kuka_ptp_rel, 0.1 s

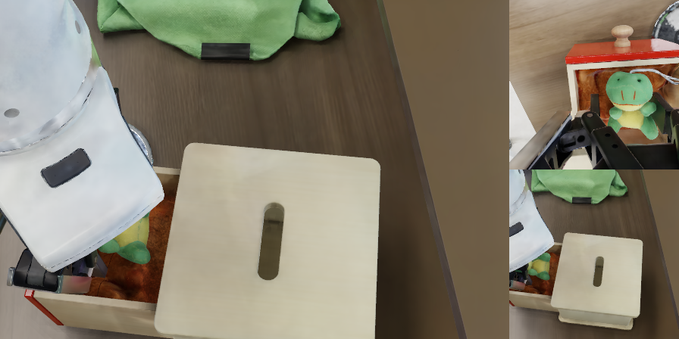R joints -3 24 -18 -124 13 148 -18, 521 -211 108, 0 0 -100, 22 98 0, 52. Camera 626 -397 572, 2 44 -90, 100 -7 -1

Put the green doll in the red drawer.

PTP_REL {A1 0.53, A2 -1.69, A3 -0.66, A4 0.01, A5 -1.09, A6 -1.59, A7 0.91}
GRIP(64.1)
